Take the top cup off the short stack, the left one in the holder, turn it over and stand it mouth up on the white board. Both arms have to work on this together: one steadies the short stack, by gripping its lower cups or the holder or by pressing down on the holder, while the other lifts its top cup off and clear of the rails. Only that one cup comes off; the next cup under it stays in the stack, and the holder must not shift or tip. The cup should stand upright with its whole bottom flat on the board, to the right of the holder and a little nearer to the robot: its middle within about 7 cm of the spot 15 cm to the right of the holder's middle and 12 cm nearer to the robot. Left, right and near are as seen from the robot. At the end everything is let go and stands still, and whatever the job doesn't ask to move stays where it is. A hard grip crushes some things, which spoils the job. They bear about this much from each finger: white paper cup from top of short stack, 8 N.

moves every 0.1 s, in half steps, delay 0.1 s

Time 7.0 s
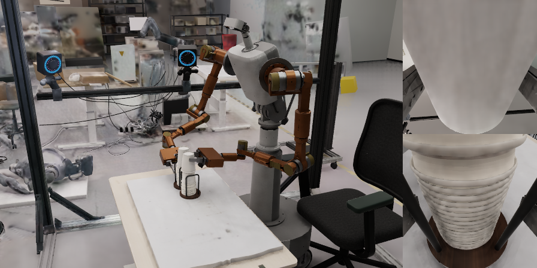C520 R473715711532537413406500466070e503679839 L482680681407485467533500406059e603678641

L503444499
L502466501
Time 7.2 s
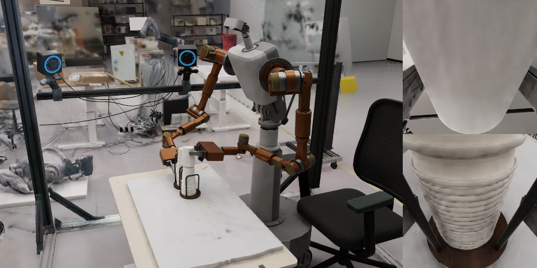C520 R473715711532537413406500466070e503679839 L482672681407485467533501406059e605677641

L500486500e488502487
Le486504486
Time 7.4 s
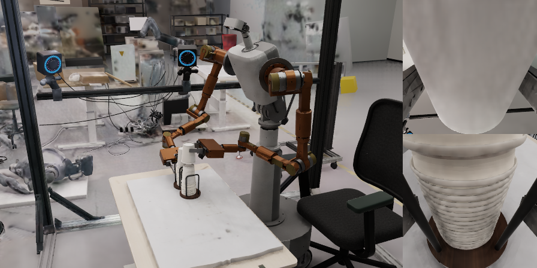C520 R473715711532537413406500466070e503679839 L483670681407486467533501406059e605677641

hold
hold
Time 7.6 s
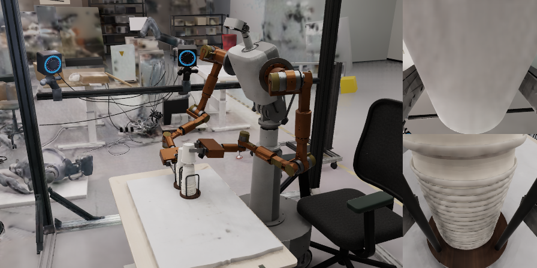C520 R473715711532537413406500466070e503679839 L482670680407486467534501406059e604678640

hold
R500500500500500500515 L509498503492502497500
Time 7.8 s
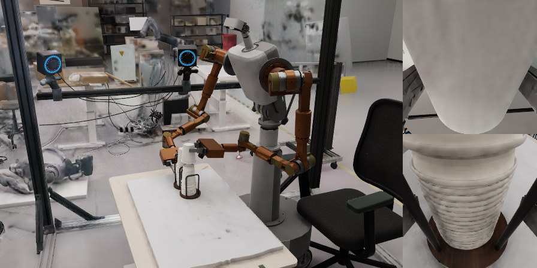C520 R473715711532537413406500466070e503679839 L482670681407486467534501406059e604678640

R500500500500500500515 L518498509485506495500
R498498506 L537500515469510487500
